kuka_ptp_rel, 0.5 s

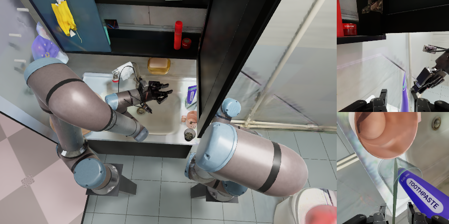R joints 71 -95 151 -180 -64 16, 458 -204 130, 62 23 -75, 28 82 49, 36. L joints 50 -70 142 -236 -110 186, 437 -5 235, 48 -84 -25, -87 -50 -1, 38. Camera -97 -14 994, 46 0 -89, 5 -100 2

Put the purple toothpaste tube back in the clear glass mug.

R: PTP_REL {A1 -5.40, A2 -9.65, A3 0.60, A4 14.05, A5 4.62, A6 -10.25}
R: GRIP(35.8)
L: GRIP(38.4)
